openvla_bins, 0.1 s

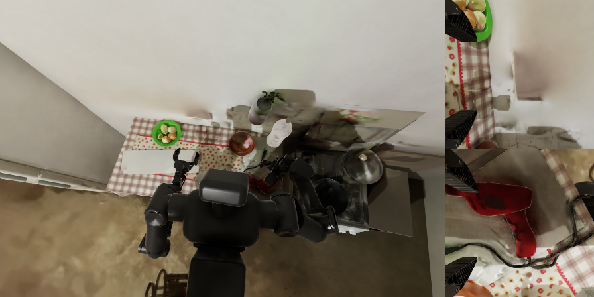R 288 151 1237, -14 30 94, -77 -64 9, 101. L -217 4 1255, 19 -80 56, 98 21 -3, 105. Camera 1350, 1 -31 -95

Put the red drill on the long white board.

132 138 129 124 130 124 255 128 128 128 128 128 128 255
